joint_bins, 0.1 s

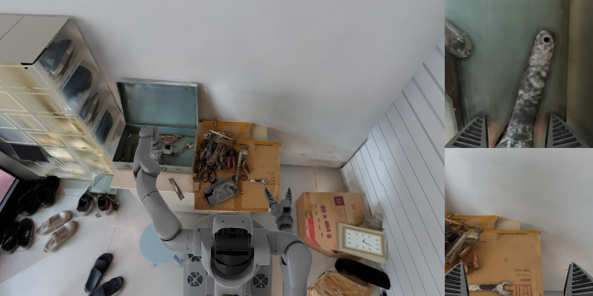R joints -127 5 8 -164 6 -16 7, 346 -259 175, 94 0 -34, 0 -100 -1, 119. L joints -41 38 135 -36 -30 -12 -66, 590 458 13, 0 5 -100, -100 6 1, 71. Camera -188 28 1411, 54 1 -84, 3 -100 0

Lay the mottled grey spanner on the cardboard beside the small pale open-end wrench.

128 128 128 128 128 128 128 252 129 127 128 129 128 128 128 154
